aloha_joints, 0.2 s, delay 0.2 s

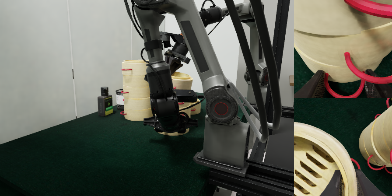R joints 57 102 -81 -11 46 8, 272 54 202, 37 33 -87, 80 -60 12, 14. L joints 9 118 -10 69 -61 13, 197 156 32, 33 -76 -56, -91 -41 1, 43. Camera -106 773 289, 53 -82 -22, -84 -54 0
[0.150, 2.061, -0.183, 1.205, -1.063, 0.231, 0.43, 1.001, 1.777, -1.416, -0.200, 0.811, 0.135, 0.14]

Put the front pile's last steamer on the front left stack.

[0.143, 2.058, -0.178, 1.190, -1.053, 0.240, 0.00, 0.934, 1.841, -1.493, -0.067, 0.887, 0.017, 0.00]
